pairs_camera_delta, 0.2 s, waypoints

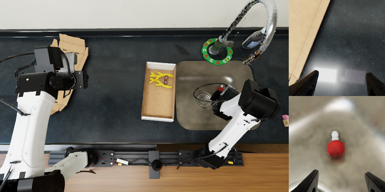R 467 -12 948, 38 -37 85, 84 52 -15, 55. L -267 -71 632, 0 -17 99, 100 -1 -1, 61. Camera 780, -1 -26 -96

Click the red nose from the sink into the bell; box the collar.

R: position x=+9 y=-7 z=+17 rotation rx=+4.4 ry=+2.1 rz=-3.1 grip=+1 | L: position x=+0 y=+0 z=+0 rotation rx=-0.3 ry=+0.2 rz=-0.1 grip=-1
